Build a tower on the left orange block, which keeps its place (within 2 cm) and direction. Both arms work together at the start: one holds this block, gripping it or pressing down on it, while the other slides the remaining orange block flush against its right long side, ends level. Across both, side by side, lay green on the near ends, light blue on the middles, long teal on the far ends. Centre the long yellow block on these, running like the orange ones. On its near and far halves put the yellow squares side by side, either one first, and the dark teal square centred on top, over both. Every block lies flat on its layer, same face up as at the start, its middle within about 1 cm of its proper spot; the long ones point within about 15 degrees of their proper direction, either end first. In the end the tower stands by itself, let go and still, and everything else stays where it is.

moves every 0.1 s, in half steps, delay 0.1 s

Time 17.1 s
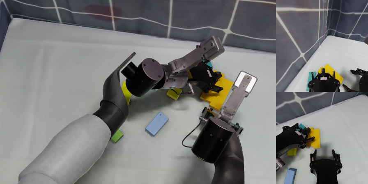C569 R555764336528584546585500448069e556723230 L554758363579556527533500405000e459697283

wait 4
L500506500
L500514500
L501516498
L503516500
L503508500
L501506498
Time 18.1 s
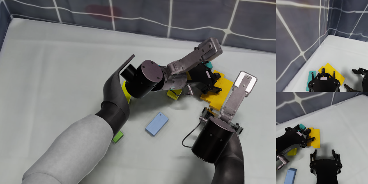C569 R555764336528584546585500448069e556723230 L554761364579555528533500406000e461697283

L501506498
L501506498
L500508497
L498508496e492502501
L498508496e489502502
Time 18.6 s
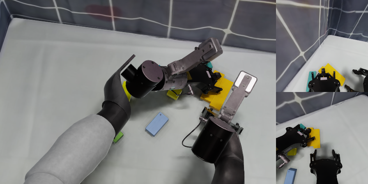C569 R555764336528584546585500448069e556723230 L555761364579555528533500406000e462696283

L497510498
L497510498e491506498
L495510496e491506498
L495510496e490508497
L495512496
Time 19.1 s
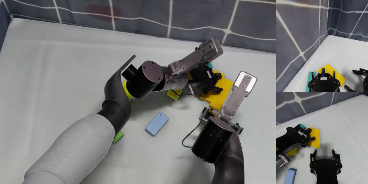C569 R555764336528584546585500448069e556723230 L555761364579555528533500405000e462695284

R509500502500494500500 L497512498
R516500505500488500500 L497510498
R521498508500492500500 L495510496
R518498513 L495510496
R512498514 L495510496
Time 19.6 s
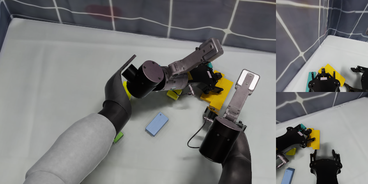C569 R557764337525585547588500452069e559723230 L555761364579555528533500405000e463695284

R512500514 L495510496
R508500509 L495510496
R506502502 L495510496
R502498494 L495510496
R498494489 L495510496
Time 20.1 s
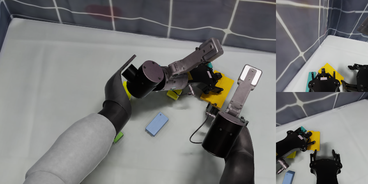C569 R558763339525584547588500452069e560722232 L555761364579555528533500405000e463695284

R499496492e510500497 L495510496
R498500496e510500500 L495510496
R506498499 L495510496
L495510496
L495510496
